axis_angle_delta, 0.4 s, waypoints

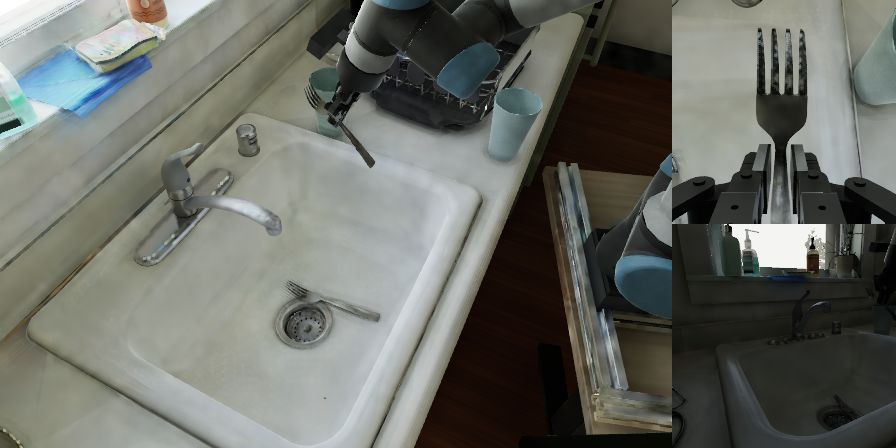R 545 -133 161, 32 -23 -92, -40 -91 9, 11. Camera 442 586 708, 10 -65 -76, -99 -15 0

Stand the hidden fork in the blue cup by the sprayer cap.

position: 1.0 -5.7 9.0; rotation: -0.16 -0.78 -0.60 19.3; gripper: 0.0
